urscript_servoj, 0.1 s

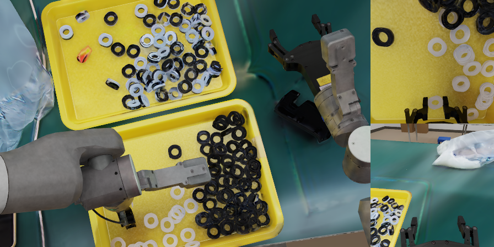R joints -19 11 2 -119 10 25 4, 465 -245 141, 95 11 -28, 12 -99 3, 70. L joints -101 27 133 -118 -89 52 6, 260 106 13, -1 0 -100, -100 -7 1, 26. Camera 122 27 1098, 23 -5 -97, -22 -97 0
servoj([-0.3399, 0.1947, 0.0276, -2.0817, 0.1696, 0.4426, 0.0701]) # right
rq_move(0) # right
servoj([-1.7592, 0.4658, 2.3254, -2.0508, -1.5561, 0.9014, 0.1070]) # left
rq_move(162) # left

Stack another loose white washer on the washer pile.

servoj([-1.7900, 0.4625, 2.2842, -2.0939, -1.6413, 0.9383, 0.1561]) # left
rq_move(191) # left
